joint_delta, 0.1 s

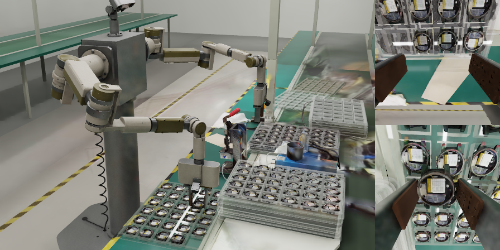R joints -19 50 -92 -105 -79 -40, 496 -325 66, 0 0 -100, -100 -7 0, 48. L joints 6 42 -80 -86 84 -32, 564 463 159, 1 0 -100, -2 -100 0, 83. Camera 946 -1677 896, -32 88 -34, 94 34 0

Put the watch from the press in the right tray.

R511458542524512420488 L500500500500500500501
